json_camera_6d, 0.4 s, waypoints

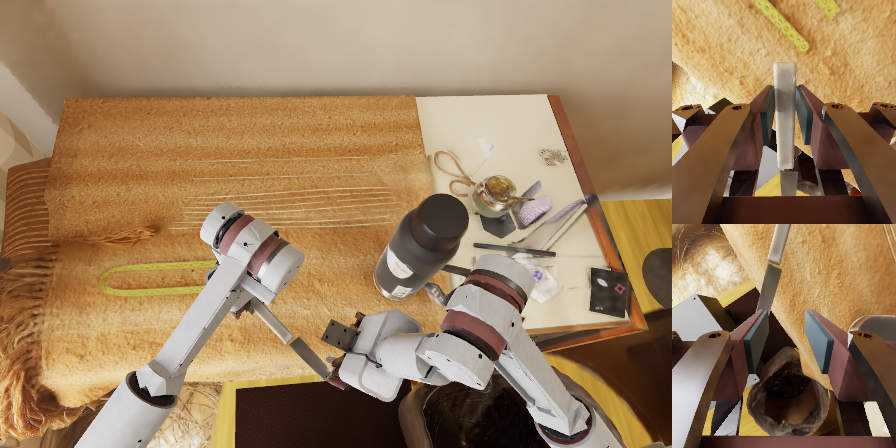R 7 180 590, -26 26 93, 45 -82 35, 33. L -136 131 684, -9 41 91, 69 -63 35, 18. Camera 779, 9 -41 -91
{"right": {"position": [0.007, 0.180, 0.590], "rotation": [-0.856, -0.508, -0.096, 0.449, -0.822, 0.351], "gripper": 0.033}, "left": {"position": [-0.136, 0.131, 0.684], "rotation": [-0.715, -0.660, 0.231, 0.694, -0.629, 0.350], "gripper": 0.018}}

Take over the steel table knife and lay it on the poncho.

{"right": {"position": [0.006, 0.182, 0.591], "rotation": [-0.857, -0.506, -0.097, 0.448, -0.824, 0.348], "gripper": 0.032}, "left": {"position": [-0.282, 0.115, 0.705], "rotation": [-0.749, -0.624, 0.223, 0.660, -0.670, 0.341], "gripper": 0.000}}
